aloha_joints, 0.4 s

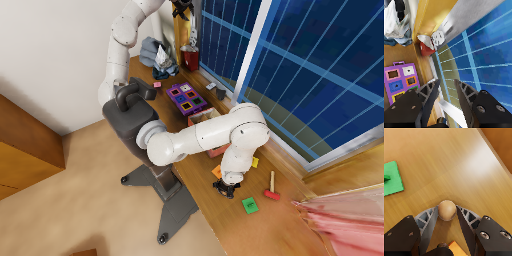R joints 43 -54 -123 -121 -92 -8 -2, 146 -446 21, -15 -15 -98, -69 72 0, 37. L joints -51 -72 56 -28 136 26 72, 628 303 601, 69 0 -72, 66 -42 63, 32. Camera -110 -435 913, 41 40 -82, 70 -71 0
[-0.885, -1.250, 0.979, -0.491, 2.378, 0.447, 1.250, 0.39, 0.749, -0.936, -2.150, -2.106, -1.601, -0.132, -0.042, 0.45]

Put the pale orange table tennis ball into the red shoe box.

[-0.885, -1.250, 0.979, -0.491, 2.378, 0.447, 1.250, 0.38, 0.764, -0.946, -2.161, -2.112, -1.602, -0.129, -0.053, 0.00]
